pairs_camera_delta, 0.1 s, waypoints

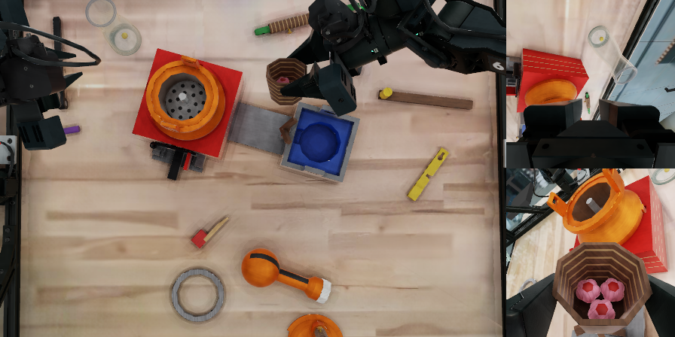R 54 -133 704, -83 30 47, 8 -77 63, 57. L -253 -140 672, 50 -36 79, -20 -93 -29, 20. Camera 865, -1 -4 -100

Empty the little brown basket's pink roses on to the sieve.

R: position x=-63 y=+33 z=-20 rotation rx=-7.4 ry=+2.5 rz=-3.4 grip=-42 | L: position x=+0 y=+1 z=+0 rotation rx=+0.0 ry=+0.0 rz=-0.2 grip=-1
